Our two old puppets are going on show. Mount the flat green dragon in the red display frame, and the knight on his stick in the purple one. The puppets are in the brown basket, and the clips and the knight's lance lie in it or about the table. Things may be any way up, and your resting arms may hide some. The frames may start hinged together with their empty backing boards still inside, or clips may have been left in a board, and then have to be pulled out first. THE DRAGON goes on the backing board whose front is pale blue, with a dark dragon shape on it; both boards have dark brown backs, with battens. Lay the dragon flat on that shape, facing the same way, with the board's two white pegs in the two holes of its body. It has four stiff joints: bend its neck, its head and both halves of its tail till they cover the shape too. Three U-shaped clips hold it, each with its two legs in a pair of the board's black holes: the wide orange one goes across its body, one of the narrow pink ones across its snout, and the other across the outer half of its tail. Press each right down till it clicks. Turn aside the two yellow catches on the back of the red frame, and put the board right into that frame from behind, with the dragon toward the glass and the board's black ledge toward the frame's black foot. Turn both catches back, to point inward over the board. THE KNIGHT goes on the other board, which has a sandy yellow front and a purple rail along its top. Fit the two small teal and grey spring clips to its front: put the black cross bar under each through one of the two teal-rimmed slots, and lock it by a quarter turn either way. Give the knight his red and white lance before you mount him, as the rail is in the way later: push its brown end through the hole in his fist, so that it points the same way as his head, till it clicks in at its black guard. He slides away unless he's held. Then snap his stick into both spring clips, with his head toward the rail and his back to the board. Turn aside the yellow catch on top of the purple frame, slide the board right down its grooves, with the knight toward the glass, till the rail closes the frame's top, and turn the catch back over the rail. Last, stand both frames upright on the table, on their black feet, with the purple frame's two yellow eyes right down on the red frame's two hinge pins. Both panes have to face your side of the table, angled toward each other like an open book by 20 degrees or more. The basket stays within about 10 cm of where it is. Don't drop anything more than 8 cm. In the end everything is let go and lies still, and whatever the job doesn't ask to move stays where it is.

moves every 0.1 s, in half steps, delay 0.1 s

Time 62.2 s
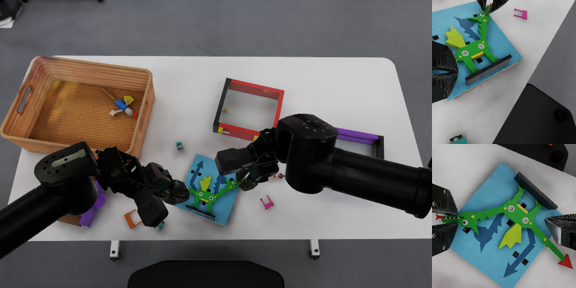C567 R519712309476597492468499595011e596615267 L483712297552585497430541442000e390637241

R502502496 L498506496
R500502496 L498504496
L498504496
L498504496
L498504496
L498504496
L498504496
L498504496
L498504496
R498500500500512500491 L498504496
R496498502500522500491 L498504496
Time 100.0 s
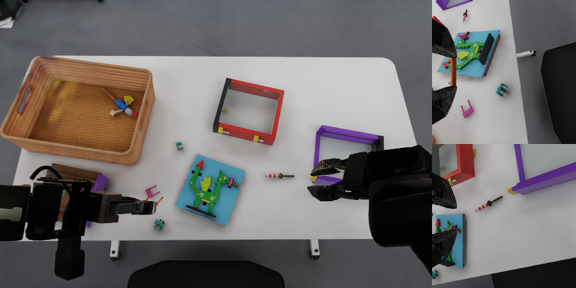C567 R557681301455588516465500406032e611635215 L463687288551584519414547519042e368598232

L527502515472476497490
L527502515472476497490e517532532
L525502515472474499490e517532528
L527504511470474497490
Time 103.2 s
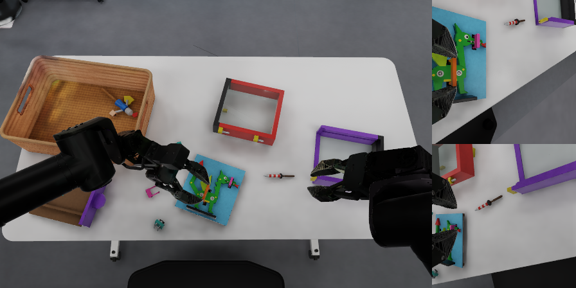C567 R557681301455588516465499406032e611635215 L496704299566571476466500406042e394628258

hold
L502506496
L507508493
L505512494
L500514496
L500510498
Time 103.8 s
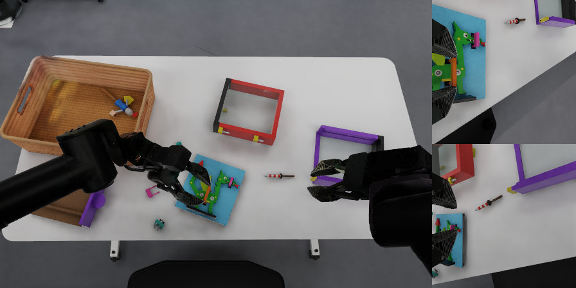C567 R557681301455588516465499406032e611635215 L497706298566571476466499406042e395628258

L500504498
hold
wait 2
L500504498502502502490
L500506498
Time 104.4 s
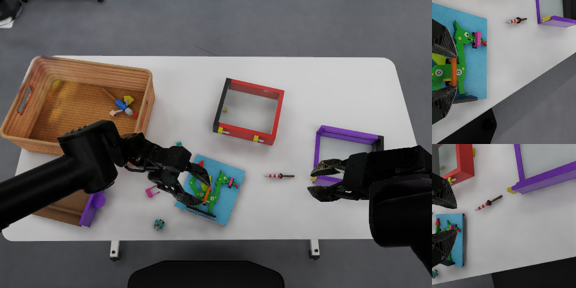C567 R557681301455588516465499406032e611635215 L496707298566571476466499406042e395629258

L502508498
L502510500
L500510500
L500504498
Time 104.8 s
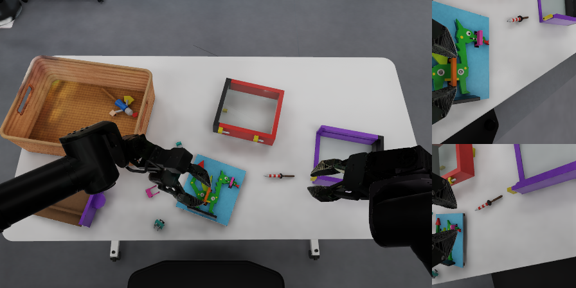C567 R557681301455588516465499406032e611635215 L497708298566571476465500406042e396629259

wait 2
L500506500
L500512500
L500516498
L498516498
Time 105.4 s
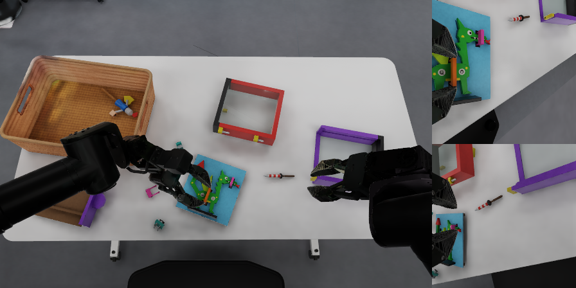C567 R557681301455588516465499406032e611635215 L497710298566571476465500406042e396630259

L498512498
L498508500
L498508500
L496508498
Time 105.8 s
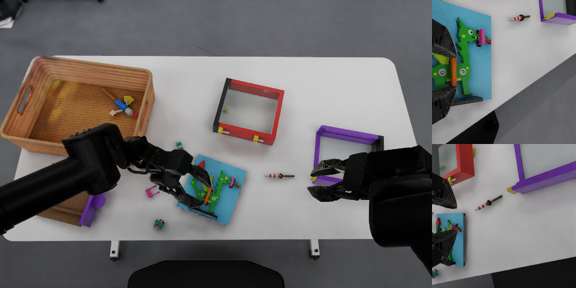C567 R557681301455588516465499406032e611635215 L497710298566571476465500406042e397630259

L496508498
L496508498
L496508498
L496508498
L496506498
L496506498
L496508498
L496508498
L496506498
L498504500
L500500502500500500490
L500500502500500500514
L500500502500500500507
L498500500500500500506
L500500500
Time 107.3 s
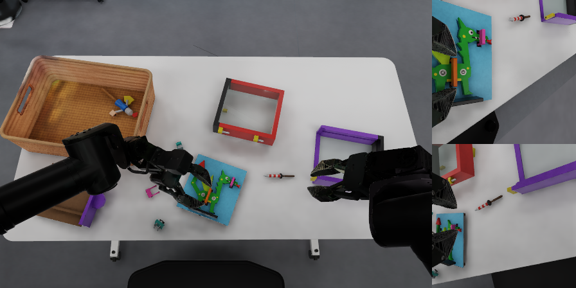C567 R557681301455588516465499406032e611635215 L497711298566571476465500406048e397630258

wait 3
L488474503
L475448506500498500500
L455434510502484496500
L443436504503474490500
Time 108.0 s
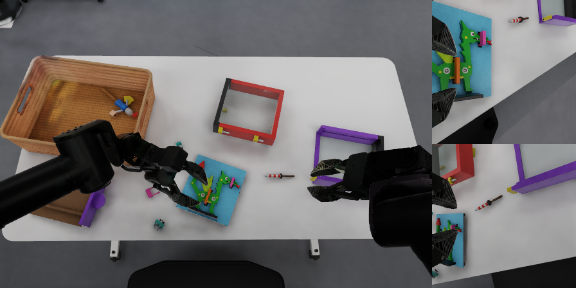C567 R557681301455588516465499406032e611635215 L494705299567571477467500405048e392627256

L430458495501468490500
L433472491499468488500
L459484492499480492500
L456494494501478494500
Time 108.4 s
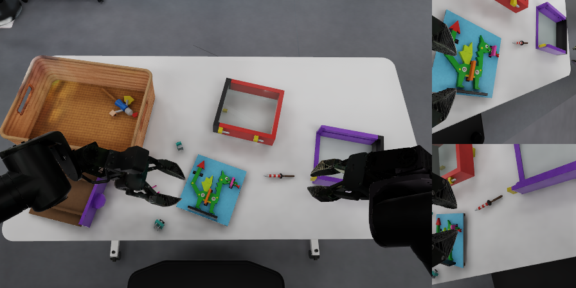C567 R557681301455588516465499406032e611635215 L480697299575566493488502401048e379619244

L446494495501470490500
L450502493499478494500
L454500493499480492500
L446494497501470488500
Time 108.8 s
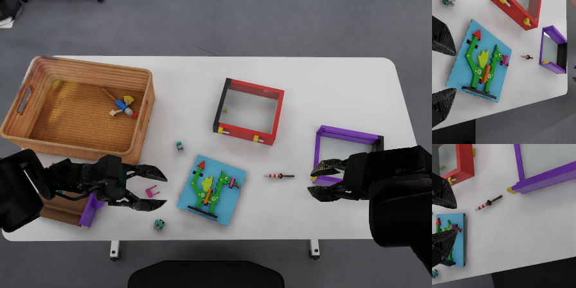C567 R557681301455588516465499406032e611635215 L471696298579561506506503400048e372614235

L450504495498478496500
L457506490499480494500
L446504495501472488500
L449516491498478496500
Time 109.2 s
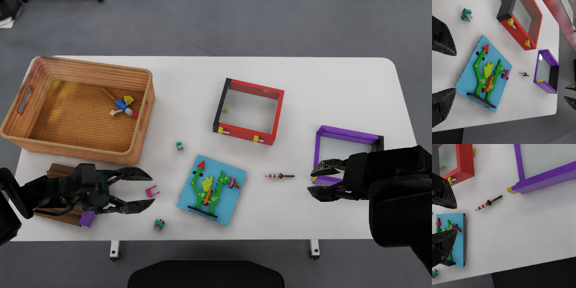C567 R557681301455588516465499406032e611635215 L461695298580555522524503403048e369609228

L463530492498484498500
L468532499501482494500
L460544494499482494500
L470534495498486496500
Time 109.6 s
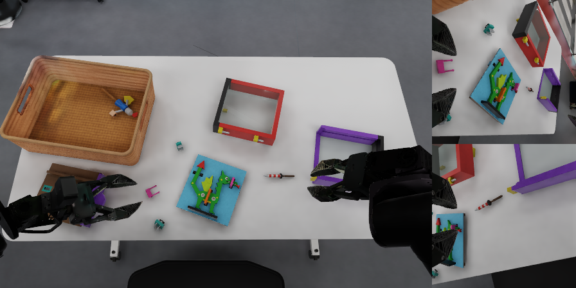C567 R557681301455588516465499406032e611635215 L453701298579553532537502407048e368608224

L478528498498488498500
L484522498500492496500e503518488
L488520497500494498500e505520490
L490516499498494498500
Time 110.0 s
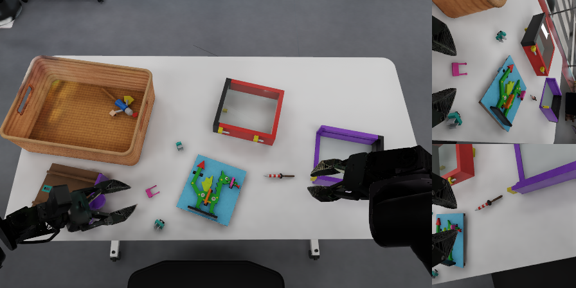C567 R557681301455588516465499406032e611635215 L448707297577551538544500410048e369611223

L492510503
L492512501500496498500
L492512501
L492512499500496498500
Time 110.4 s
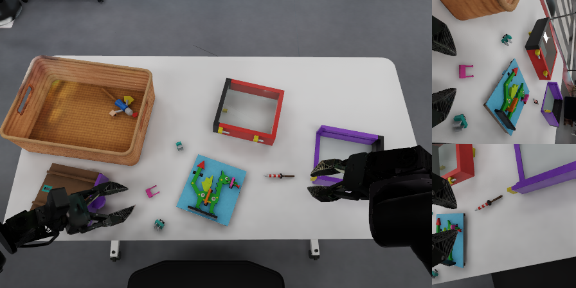C567 R557681301455588516465499406032e611635215 L447709297577550540546500411048e369613222

L496506502
L498504500
hold
hold
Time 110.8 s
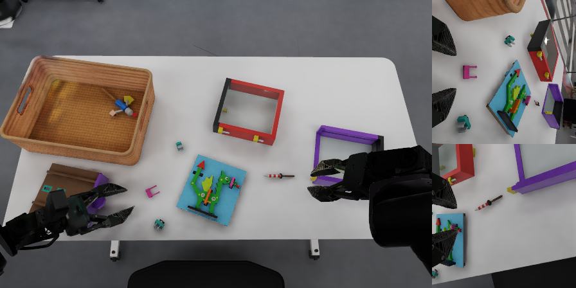C567 R557681301455588516465499406032e611635215 L446711297577550541547499412048e370614222

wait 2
L519508510500498500492
L530516517500498502492
L536514518500500500494
L519504512
L513506511
